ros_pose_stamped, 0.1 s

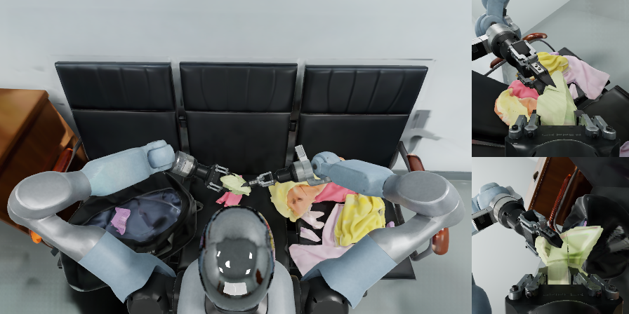R 374 -13 357, -17 95 -26, 38 -19 -91, 29. L 385 17 343, -3 -84 -55, -80 35 -48, 44. Camera -110 -7 1231, 57 3 -82, 4 -100 -1
right_pose: {position: {x: 0.3741, y: -0.0126, z: 0.3571}, orientation: {x: -0.768, y: -0.205, z: -0.053, w: 0.605}}
right_gripper: {position: 0.0290}
left_pose: {position: {x: 0.3846, y: 0.0175, z: 0.3428}, orientation: {x: 0.390, y: -0.788, z: 0.418, w: 0.228}}
left_gripper: {position: 0.0441}

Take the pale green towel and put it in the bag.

right_pose: {position: {x: 0.3743, y: -0.0126, z: 0.3576}, orientation: {x: -0.768, y: -0.205, z: -0.053, w: 0.605}}
right_gripper: {position: 0.0715}
left_pose: {position: {x: 0.3848, y: 0.0173, z: 0.3429}, orientation: {x: 0.389, y: -0.788, z: 0.419, w: 0.228}}
left_gripper: {position: 0.0000}
